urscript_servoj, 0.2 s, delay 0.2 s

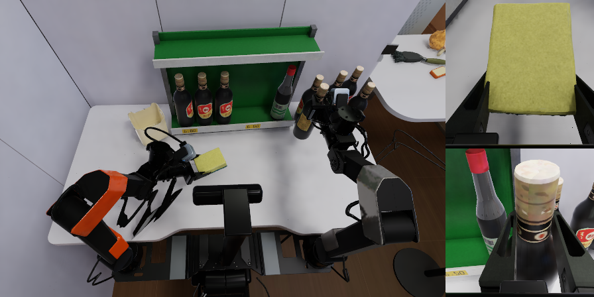R joints 3 89 -48 -36 -2 3, 422 -313 276, 100 0 -8, 0 -100 -2, 27. L joints -32 97 -31 -38 -31 15, 273 59 102, 37 -83 -42, -92 -40 -1, 63. Camera -131 23 838, 54 -3 -84, -2 -100 2
servoj([0.0442, 1.5575, -0.8319, -0.6308, -0.0418, 0.0464]) # right
rq_move(180) # right
servoj([-0.5537, 1.6944, -0.5361, -0.6686, -0.5386, 0.2687]) # left
rq_move(83) # left

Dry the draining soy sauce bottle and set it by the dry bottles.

servoj([-0.1822, 1.7702, -0.8554, -0.9161, -0.0112, 0.0180]) # right
rq_move(255) # right
servoj([-0.5360, 1.6409, -0.4335, -0.7508, -0.5387, 0.2461]) # left
rq_move(191) # left
